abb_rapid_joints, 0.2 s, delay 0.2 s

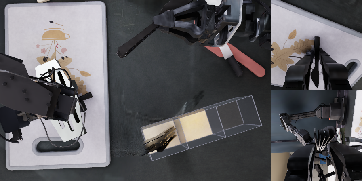R joints -2 -8 61 6 -52 88, 29 -50 221, 12 99 0, -1 0 -100, 18. L joints -15 14 27 1 49 144, -87 114 23, 0 -1 -100, -93 -38 0, 10. Camera -116 -2 709, 7 -2 -100, 0 -100 2
T_ROB_R: MoveAbsJ [-1.5,-8.3,60.8,6.5,-52.2,87.6], vmax, fine, tool0;
T_ROB_R: g_MoveTo 17.5;
T_ROB_L: MoveAbsJ [-15.4,13.6,26.7,1.3,49.5,143.8], vmax, fine, tool0;
T_ROB_L: g_MoveTo 9.8;

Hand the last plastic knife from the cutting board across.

T_ROB_R: g_MoveTo 0.0;
T_ROB_L: MoveAbsJ [-15.3,11.1,25.2,1.3,53.9,135.6], vmax, fine, tool0;
T_ROB_L: g_MoveTo 2.5;
